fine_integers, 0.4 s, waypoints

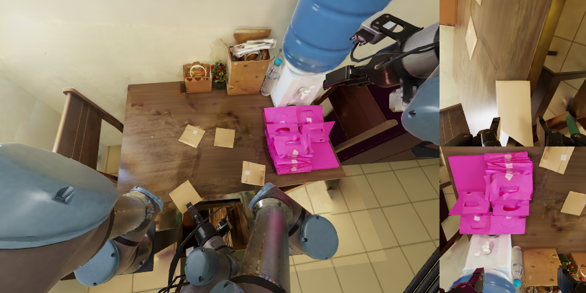R 372 -367 443, 49 -2 -87, 0 100 -2, 88. L 121 80 33, 71 45 -55, -50 -24 -83, 48. Camera 71 -7 769, 40 -7 -91, -9 -100 3
37199,-36679,44294,-9,26261,-285,8755,12070,8016,3280,-18958,11264,-5386,4836

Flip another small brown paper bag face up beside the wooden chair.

37200,-36679,44294,-10,26261,-285,8760,11719,7835,2164,-18950,10222,-5923,4813
